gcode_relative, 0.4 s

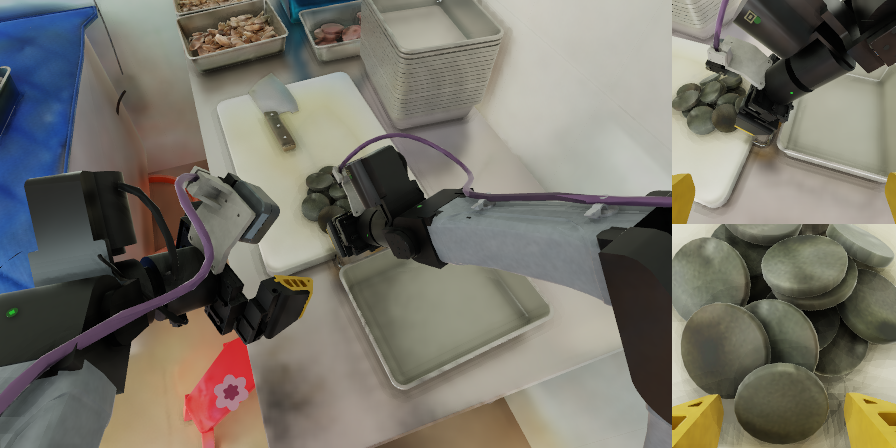R 419 62 46, 58 29 -76, 49 -87 4, 57. L 254 158 218, 57 -67 -48, -75 -66 3, 93. Camera 27 81 593, 58 3 -81, 3 -100 -1

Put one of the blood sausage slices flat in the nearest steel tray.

T1 G91 G1 X1.3 Y1.3 Z10.9 A0.4 B-1.0 C0.5 S38.8
